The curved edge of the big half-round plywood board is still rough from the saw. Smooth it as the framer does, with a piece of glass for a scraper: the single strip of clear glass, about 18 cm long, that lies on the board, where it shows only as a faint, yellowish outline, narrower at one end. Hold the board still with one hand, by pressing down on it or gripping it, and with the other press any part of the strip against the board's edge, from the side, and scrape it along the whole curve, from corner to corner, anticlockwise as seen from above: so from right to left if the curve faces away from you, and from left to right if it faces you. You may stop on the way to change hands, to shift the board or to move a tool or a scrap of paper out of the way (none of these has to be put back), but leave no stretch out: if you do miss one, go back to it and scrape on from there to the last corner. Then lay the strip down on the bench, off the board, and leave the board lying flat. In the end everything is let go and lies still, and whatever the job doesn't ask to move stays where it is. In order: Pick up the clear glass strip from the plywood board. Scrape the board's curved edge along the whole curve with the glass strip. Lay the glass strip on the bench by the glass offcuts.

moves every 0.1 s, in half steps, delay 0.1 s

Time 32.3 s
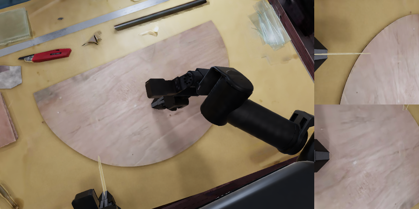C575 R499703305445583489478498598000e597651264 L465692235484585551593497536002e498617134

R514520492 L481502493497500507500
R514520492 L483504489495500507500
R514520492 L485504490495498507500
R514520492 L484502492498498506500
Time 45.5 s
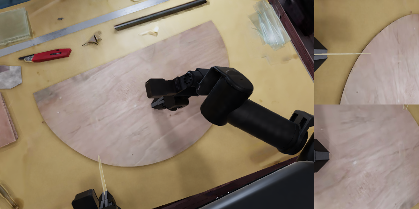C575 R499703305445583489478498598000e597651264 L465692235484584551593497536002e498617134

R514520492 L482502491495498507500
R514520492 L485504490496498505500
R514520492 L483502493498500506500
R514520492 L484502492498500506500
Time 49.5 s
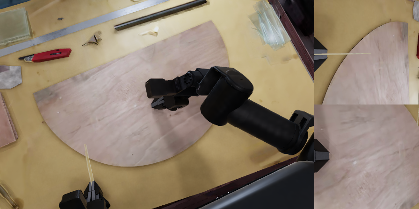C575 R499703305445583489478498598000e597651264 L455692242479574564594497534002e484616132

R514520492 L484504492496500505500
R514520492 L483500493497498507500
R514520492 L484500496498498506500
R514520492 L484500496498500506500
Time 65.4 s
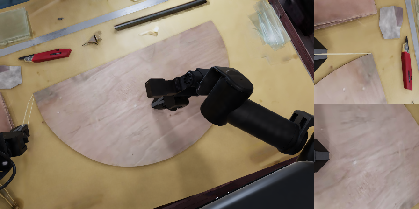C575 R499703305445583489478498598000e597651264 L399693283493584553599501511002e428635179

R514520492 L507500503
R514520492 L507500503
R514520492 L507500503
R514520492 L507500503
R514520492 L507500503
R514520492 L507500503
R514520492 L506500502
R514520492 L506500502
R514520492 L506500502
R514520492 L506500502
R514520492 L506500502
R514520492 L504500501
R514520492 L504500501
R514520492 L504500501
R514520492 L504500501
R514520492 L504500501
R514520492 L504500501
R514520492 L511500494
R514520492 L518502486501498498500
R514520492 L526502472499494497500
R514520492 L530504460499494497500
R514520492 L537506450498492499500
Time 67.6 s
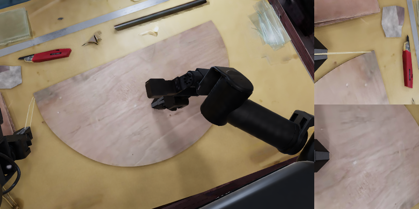C575 R499703305445583489478498598000e597651264 L402693280492584554599501513003e432636176

R514520492 L543508439498490499500
R514520492 L548508437497490497500
R514520492 L548510437497492497500
R514520492 L551508441497492497500e546498447
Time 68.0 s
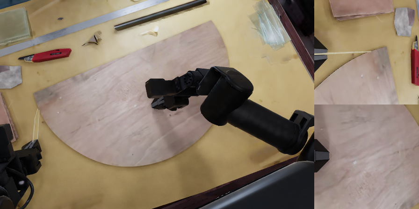C575 R499703305445583489478498598000e597651264 L410693270488584553598501520003e441639167

R514520492 L553508441497490497500
R514520492 L555508442497490497500
R514520492 L558508445497490497500
R514520492 L559508448496490499500
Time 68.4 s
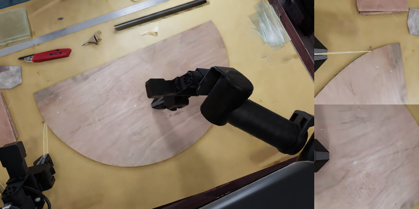C575 R499703305445583489478498598000e597651264 L420694259485584552596501527003e452639158

R514520492 L560508450498492499500e556482451
R514520492 L564508452499492497500e551476451
R514520492 L568508451497492497500
R514520492 L571508457497492497500
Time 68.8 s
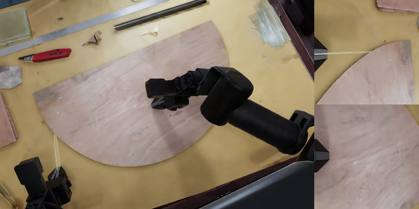C575 R499703305445583489478498598000e597651264 L431694251481584550594501534003e464636149

R514520492 L570510459497492497500
R514520492 L571508461497492497500
R514520492 L573508462497492497500
R514520492 L574508464497492497500e527456463
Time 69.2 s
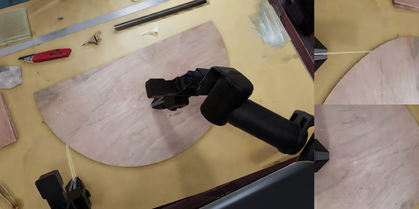C575 R499703305445583489478498598000e597651264 L443694244478584549591501541003e475631142

R514520492 L578508466497492497500e515452463
R514520492 L570510469495494496500
R514520492 L562508473495496496500
R514520492 L546506481496496499500e494474483
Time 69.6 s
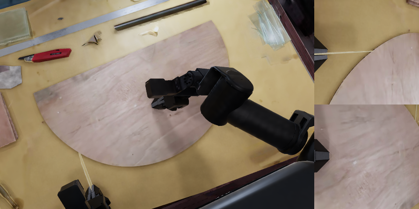C575 R499703305445583489478498598000e597651264 L456695238475585546588500547004e480624136

R514520492 L534506485e480480486
R514520492 L519506490
R514520492 L511506494
R514520492 L504506495
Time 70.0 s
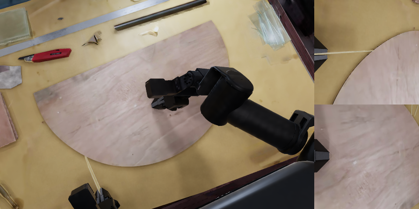C575 R499703305445583489478498598000e597651264 L461695237474585546587500549004e480621134

R514520492 L504506495
R514520492 L504506495
R514520492 L504504495
R514520492 L504504495
R514520492 L504506495
R514520492 L504506495
R512520492 L504504495
R514520492 L504504495
R514520492 L504506495
R514520492 L504506495
R514520492 L502504490
R514520492 L501502486
R514520492 L496488477
R514520492 L487472472e468456477
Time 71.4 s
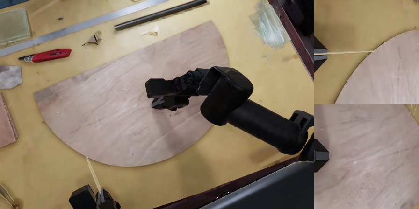C575 R499703305445583489478498598000e597651264 L462695235475585546587499548003e479619133

R514520492 L472462485497518503500e434460483
R514520492 L455460493495532507500
R514520492 L435470518496552509500
R514520492 L425484533495568509500
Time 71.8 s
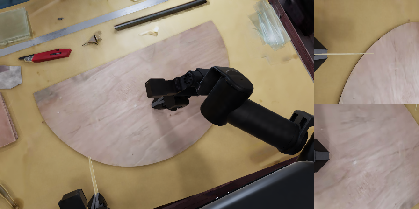C575 R499703305445583489478498598000e597651264 L460688235487586549595496532002e466612132

R514520492 L409488546496574511500
R514520492 L408488548498576512500e328434572
R514520492 L408488548498576512500e353420580
R514520492 L414492544496576509500
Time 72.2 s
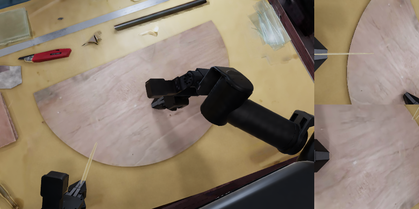C575 R499703305445583489478498598000e597651264 L448685244514587548597497477002e434604143

R514520492 L415496546498574510500
R512520492 L417500547498574510500
R514520492 L419506548499574508500
R514520492 L416508549502574507500
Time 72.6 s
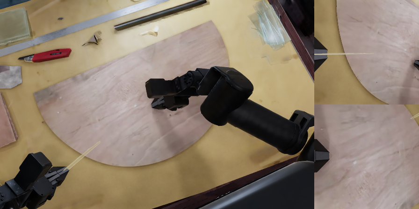C575 R499703305445583489478498598000e597651264 L435683253536587533570498428002e415593161

R514520492 L416510549502574507500
R514520492 L418512552502574507500
R512520492 L417512553502574507500
R512520492 L418514550500574506500
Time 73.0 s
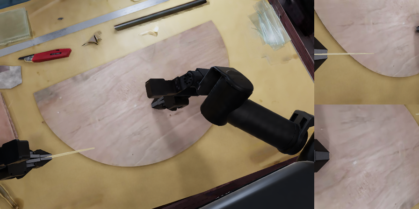C575 R499703305445583489478498598000e597651264 L422684262548587510520500402002e405588188

R514520492 L429520543500564506500
R514520492 L441526541500556504500
R514520492 L462526526500532504500
R514520492 L482528519500514504500
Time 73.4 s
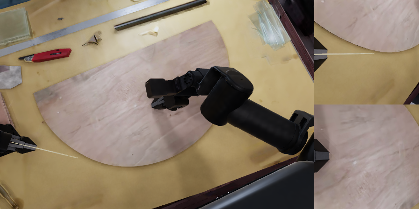C575 R499703305445583489478498598000e597651264 L410687269547588489476500403002e406592218

R514520492 L491516507
R514520492 L498506510
R512520492 L499500508
R514520492 L501500509
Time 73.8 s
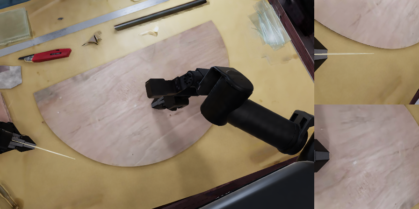C575 R499703305445583489478498598000e597651264 L409689270545588486472499404002e409596223

R514520492 L501500509
R514520492 L499500508
R514520492 L499500508
R514520492 L499500508
R514520492 L498500510
R514520492 L498500510
R514520492 L498500510
R514520492 L499500508
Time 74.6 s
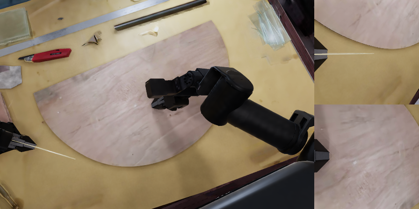C575 R499703305445583489478498598000e597651264 L409689270545588486472499404002e409596224

R514520492 L501500509
R514520492 L500504511e502504505
R514520492 L501514513e506512511
R512520492 L503516514e508514514
R514520492 L503510510e505508508
R514520492 L501504509
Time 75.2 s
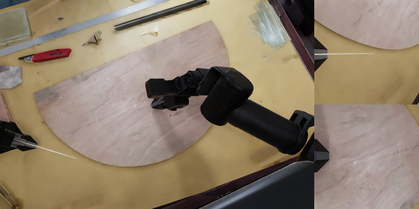C575 R499703305445583489478498598000e597651264 L409691270545588486472499404002e410598225

R514520492 L501502509
R514520492 L501502509
R514520492 L501500509
R514520492 L501500509
R514520492 L501500509
R512520492 L499500508
R514520492 L499502508
R514520492 L501502509
R514520492 L502502507
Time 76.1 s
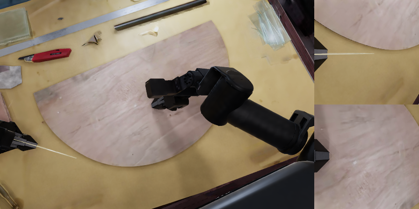C575 R499703305445583489478498598000e597651264 L409691270545588486472499404002e410598225

R514520492 L501500509
R514520492 L501500509
R514520492 L499500508
R514520492 L500502511
R512520492 L500504511
R514520492 L504510512
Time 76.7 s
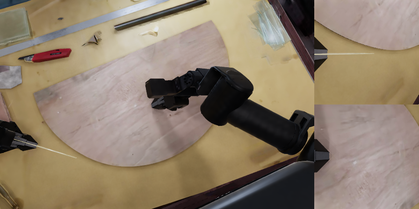C575 R499703305445583489478498598000e597651264 L409692270545588486472499404002e410598225

R514520492 L502514516
R514520492 L505514519
R514520492 L506512517
R514520492 L507508520
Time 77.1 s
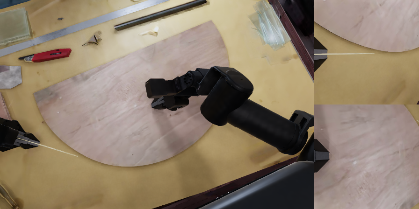C575 R499703305445583489478498598000e597651264 L409694272545588486472499404002e412601227

R514520492 L508504523
R514520492 L507502520
R514520492 L505502515
R514520492 L502502511
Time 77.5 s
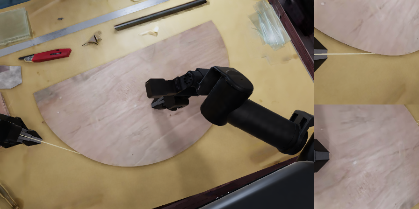C575 R499703305445583489478498598000e597651264 L410694274545588486472499404002e413602229

R514520492 L502502511
R514520492 L502502511
R514520492 L503502510
R514520492 L503502510
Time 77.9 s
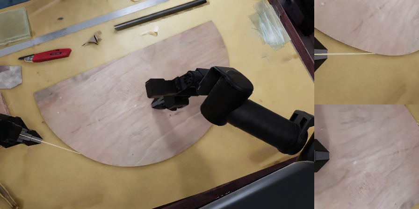C575 R499703305445583489478498598000e597651264 L410694274545588486472499404002e413602229

R514520492 L503502510
R514520492 L503500510
R514520492 L503500510
R514520492 L502500511
R514520492 L500500511
R514520492 L500500511
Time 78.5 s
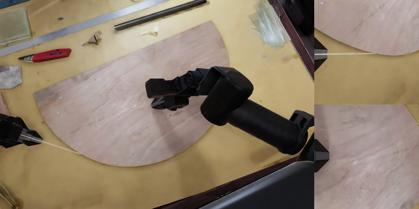C575 R499703305445583489478498598000e597651264 L411694274545588486472499404002e413602229

R514520492 L502500511
R514520492 L502500511
R514520492 L504500512
R514520492 L504500512
R514520492 L505500515
R514520492 L506500517
R514520492 L506500517
R514520492 L506500517
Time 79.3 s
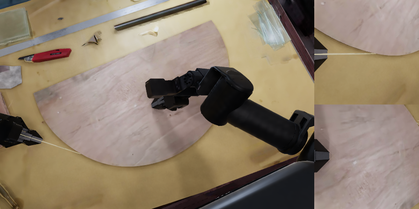C575 R499703305445583489478498598000e597651264 L411694274545588485472498404002e413602229

R514520492 L506500517
R514520492 L504500517
R514520492 L504500517
R514520492 L505500515
R514520492 L505500515
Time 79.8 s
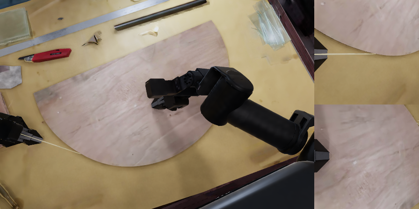C575 R499703305445583489478498598000e597651264 L411695275545588485471498404002e413602230

R514520492 L505500515
R514520492 L505500515
R514520492 L505500515
R514520492 L505500515
R514520492 L505500515
R514520492 L505500515
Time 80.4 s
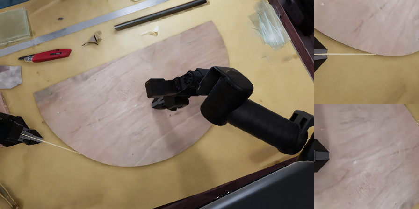C575 R499703305445583489478498598000e597651264 L411695275545588485471498404002e413602230

R514520492 L504498512
R514520492 L503498510
R514520492 L503498510
R514520492 L503498510
R514520492 L503498510
R514520492 L503498510
R514520492 L503498510
R512520492 L503498510
R512520492 L503498508
R514520492 L503498508
R514520492 L502498507
R514520492 L502498505
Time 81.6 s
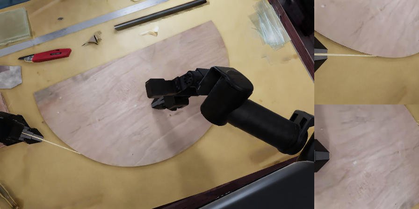C575 R499703305445583489478498598000e597651264 L411695276544588486472499404003e413602230

R514520492 L502498505
R514520492 L502498505
R514520492 L502498505
R514520492 L502498505
R512520492 L502498505
R514520492 L502498505
R514520492 L502498505
R514520492 L510498497502496501500
R514520492 L516498491502494501500
R514520492 L530496477501492498504
R514520492 L539496470503488499500
R512520492 L551494464503486499500
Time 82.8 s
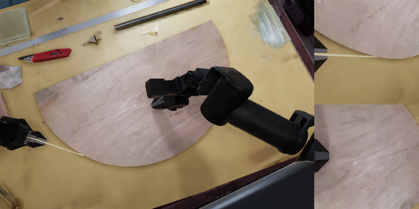C575 R499703305445583489478498598000e597651264 L414695273544589489478499402004e409596223

R512520492 L561492459502484501500
R514520492 L565492459502482501500
R512520492 L569492460503482499500
R512520492 L570492463503484499500
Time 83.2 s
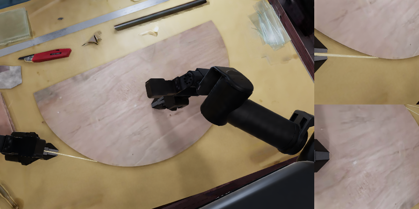C575 R499703305445583489478498598000e597651264 L425695264543590495491499400005e404588208

R512520492 L570492465503484499500
R512520492 L570494469502482501500
R512520492 L570496474500482500500
R512520492 L573494477502484501500
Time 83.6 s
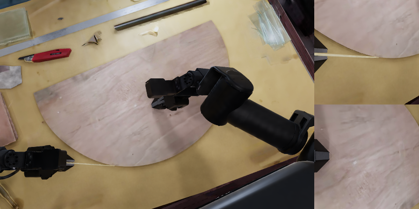C575 R499703305445583489478498598000e597651264 L438695257542591501505499400005e403587195

R512520492 L571494478502482501500
R512520492 L574494480502482501500
R512520492 L575496484500482500500
R512520492 L577496485500484500500
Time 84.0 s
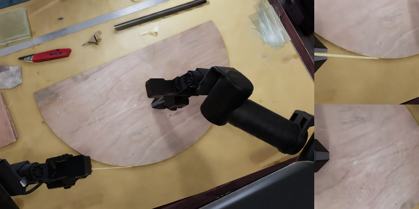C575 R499703305445583489478498598000e597651264 L452695253540591507520499402005e404588189

R512520492 L573498488502484501500
R512520492 L574498492502484501500
R512520492 L573498494499484502500
R512520492 L574496499499484502500
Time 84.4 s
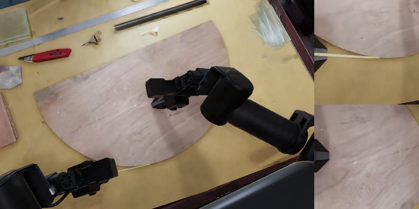C575 R499703305445583489479498598000e597651264 L466695251537592513534499406005e404589194

R512520492 L572496502501484503500
R513520490 L562498505502488501500
R513520490 L555502508502490501500
R513520490 L538504508502492501500
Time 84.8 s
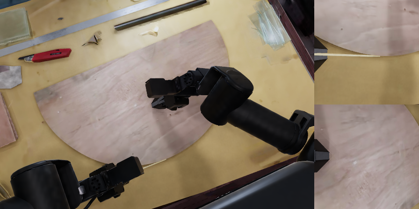C575 R499703305445583489479498598000e597651264 L480695250534593516545499411004e404592207

R513520490 L526502510502496501500
R513520490 L510502506
R513520490 L502500507
R513520490 L498500506
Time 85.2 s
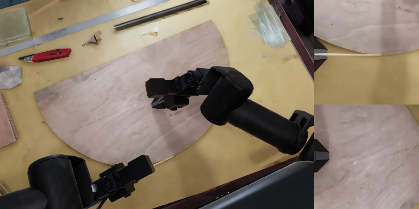C575 R499703305445583489479498598000e597651264 L485695251534593517547499412003e406595213

R513520490 L496500505502498501504
R513520490 L495502507
R513520490 L495502507
R513520490 L495500507
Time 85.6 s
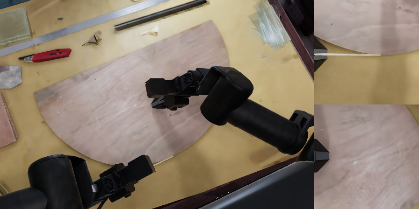C575 R499703305445583489479498598000e597651264 L485695250533593517548499412003e406595212

R513520490 L495500507
R513520490 L495502507
R513520490 L495502507
R513520490 L495500507
R513520490 L495500507
R513520490 L495500507
R513520490 L497500501
R513520490 L501498496
R513518490 L506482490
R513514490 L509466482501500498500
R519484484496498500534 L516462519508504484500
R526456478494494504534 L523468552513508473500
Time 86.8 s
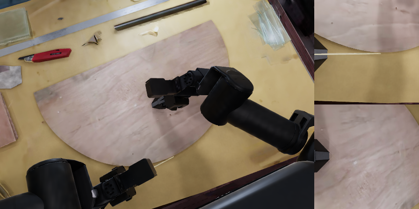C575 R500703304445583488478499598004e599650263 L487691250536591519547500412002e405594211

R539416470493490519526 L520490598519508462500
R554394461493486529509 L523508627522510455500
R569396456492484531500 L516520618518510460500
R568398451490484532500 L515520600516510465500
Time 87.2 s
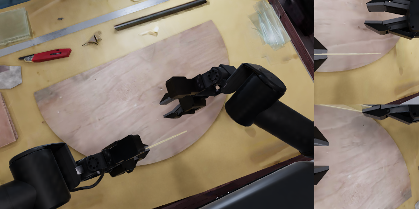C575 R508685296435573478469501595034e611648259 L493687271562574528541500409002e406595211

R554428467493490523500 L506516556508506480500
R540456481497494514500 L501514520503502493500
R519480490498498506500 L503508499
R509496499 L502506494
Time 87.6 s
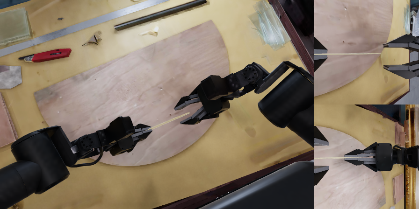C575 R517672290427561470462500592034e622644252 L494689283572563531539501408002e408600217

L500504494
L502502494
L502502494
L502502494
L502502494
L502502494
L501502496
L501502496
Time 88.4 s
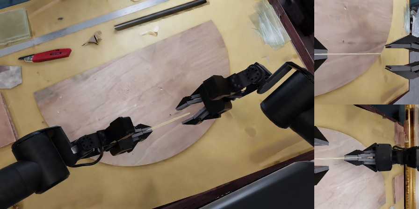C575 R518671290427561470462500593034e622644251 L495689282572563530538501408002e408601217

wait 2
R497506501
R496512500
R491530496
R487542495
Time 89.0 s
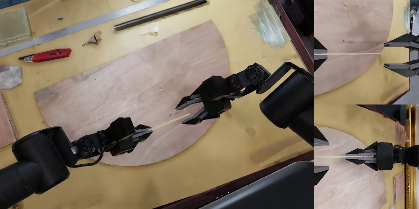C575 R517673290427561470462500593034e622644251 L495689282572563530538500408002e408601217

R486548492
R487546495
R489534496
R493522497499498502500
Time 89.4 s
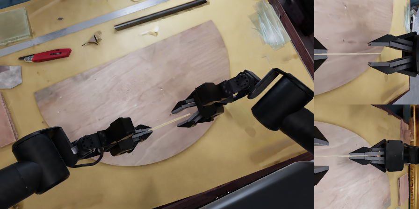C575 R515682289427561470462500593034e620645250 L495689282572563530538500408002e408601217

R495510496499498502466
R499504497498500499466
R498500499500500500477
hold
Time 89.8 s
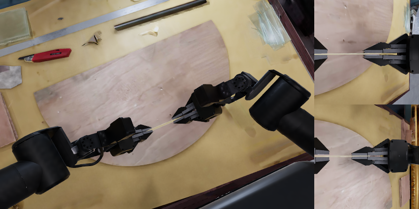C575 R515684289427561470462500593003e620645250 L495689282572563530538500408002e408601217

hold
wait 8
L500500500498500499529
L500500500500500500529
L499500502500500500521
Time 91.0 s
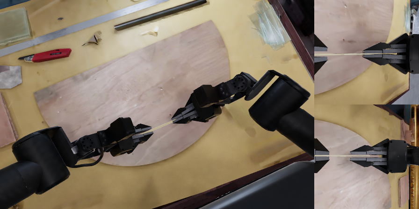C575 R514684289426560470461500592002e619645250 L495690282572563529538500407017e408601217

L497500501500500500506
hold
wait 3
R511498504 L490492498
R522496509 L483486493
